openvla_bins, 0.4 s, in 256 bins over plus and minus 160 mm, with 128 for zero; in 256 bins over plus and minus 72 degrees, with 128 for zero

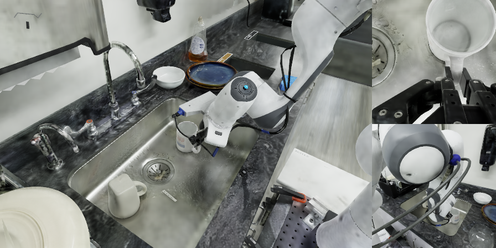R 44 67 867, -29 45 85, 79 -39 47, 15. Camera 545, 5 -76 -65

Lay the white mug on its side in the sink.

125 115 108 113 135 128 0
